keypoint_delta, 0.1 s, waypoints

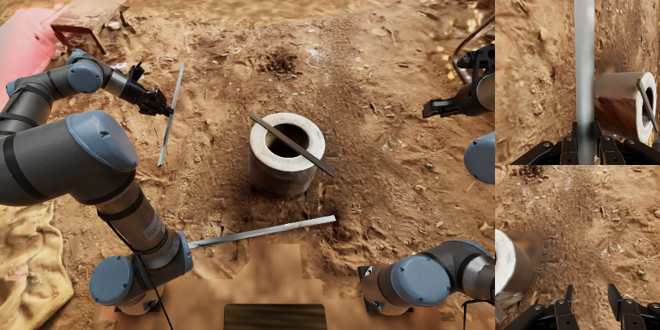R 493 511 472, 1 88 48, 100 -2 0, 44. L -301 694 660, 71 71 -1, 71 -71 0, 21. Camera 941, -1 85 52, 100 1 0

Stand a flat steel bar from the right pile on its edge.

R486495513504500499495500499 L500499500485515501514486500
